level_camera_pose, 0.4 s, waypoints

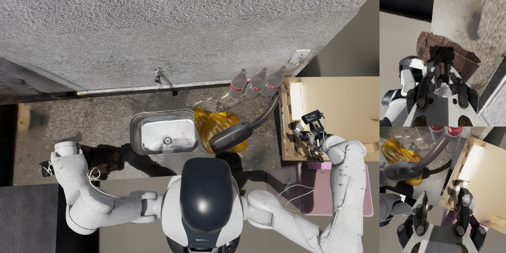R 456 1055 186, -26 80 54, 92 5 38, 74. L -636 1103 30, -40 91 -10, -26 0 97, 9. Camera 1357, -6 98 19, 100 6 0
R614764296474580554592505538074 L341776257460591490474500597009

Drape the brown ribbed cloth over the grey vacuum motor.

R614764297473580554592505538075 L342776262460591494480498598000
